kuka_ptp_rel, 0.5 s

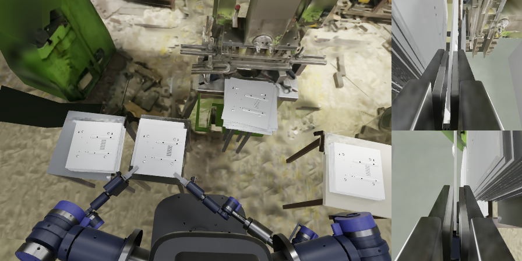R joints 95 -94 -129 -66 5 -19 85, 293 137 131, 61 79 -1, 1 -1 -100, 4. L joints 121 73 -75 -82 7 -44 -102, 320 350 130, 73 -68 -1, 0 -2 100, 3. Camera 71 50 1347, 36 0 -93, 3 -100 2

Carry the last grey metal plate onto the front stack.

R: PTP_REL {A1 -1.21, A2 2.08, A3 0.14, A4 -6.98, A5 0.69, A6 4.78, A7 0.08}
R: GRIP(0.0)
L: PTP_REL {A1 1.84, A2 -0.17, A3 -0.29, A4 -5.96, A5 0.56, A6 4.26, A7 -0.38}
L: GRIP(0.0)
